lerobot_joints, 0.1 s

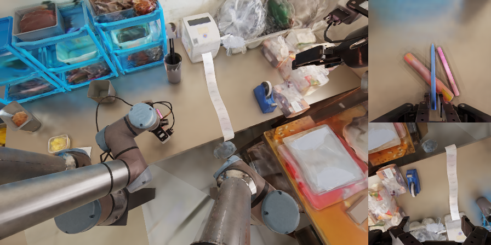R joints 46 -126 111 -95 -70 -42, 379 -357 423, 48 3 -88, -4 100 1, 87. L joints 32 -93 146 -149 -76 112, 345 124 39, 25 5 -97, 19 -98 0, 17. Camera 76 -16 746, 38 0 -93, 0 -100 0
{"right_j1.pos": 45.8, "right_j2.pos": -125.8, "right_j3.pos": 110.9, "right_j4.pos": -94.8, "right_j5.pos": -69.8, "right_j6.pos": -41.9, "right_grip.pos": 99, "left_j1.pos": 31.9, "left_j2.pos": -92.8, "left_j3.pos": 146.4, "left_j4.pos": -149.4, "left_j5.pos": -75.9, "left_j6.pos": 112.4, "left_grip.pos": 19}

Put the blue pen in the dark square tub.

{"right_j1.pos": 45.8, "right_j2.pos": -125.8, "right_j3.pos": 110.9, "right_j4.pos": -94.8, "right_j5.pos": -69.8, "right_j6.pos": -41.9, "right_grip.pos": 100, "left_j1.pos": 31.8, "left_j2.pos": -92.5, "left_j3.pos": 146.5, "left_j4.pos": -149.7, "left_j5.pos": -75.7, "left_j6.pos": 112.3, "left_grip.pos": 19}
